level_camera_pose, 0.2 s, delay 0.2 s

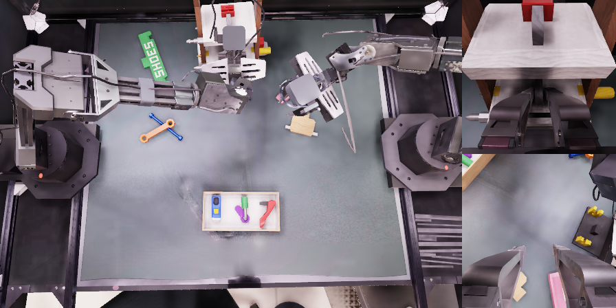R 128 658 250, -55 82 -18, -52 -17 84, 29. L -1 709 417, -7 57 82, 100 1 8, 13. Camera 802, 0 98 21, 100 0 0
R532665313445582482448483584029 L500677354493557582600501508013

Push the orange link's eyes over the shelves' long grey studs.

R528669284477597494410481539029 L500677354493557582600500508013
